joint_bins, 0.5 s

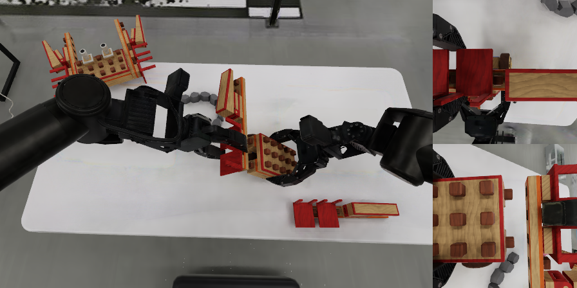R joints -74 -46 102 -89 -47 6 37, 438 -40 84, -1 73 -69, 100 1 0, 95. L joints 102 129 91 -89 154 49 25, 434 47 175, 1 -70 -71, 1 -71 70, 66. Camera 213 86 740, 39 1 -92, 2 -100 0

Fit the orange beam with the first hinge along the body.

128 128 128 128 128 128 128 134 130 131 128 129 126 126 127 61
